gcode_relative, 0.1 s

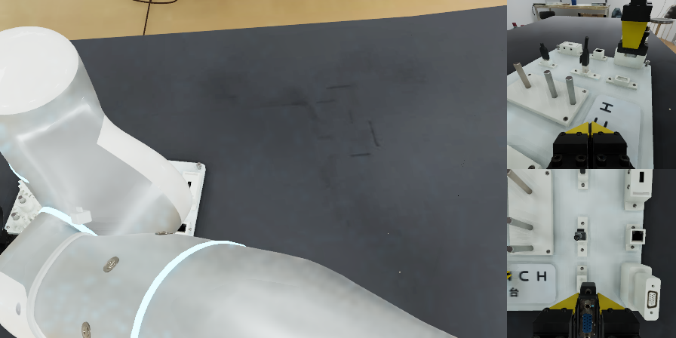R 459 163 86, -2 -2 -100, -19 -98 2, 15. L 493 281 27, 16 -73 -66, -98 -21 0, 0. Camera 158 -1 762, 53 -5 -85, -8 -100 0

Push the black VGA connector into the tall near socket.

T1 G91 G1 X-2.2 Y-10.4 Z3.5 A-0.3 B0.4 C0.1 S0.0
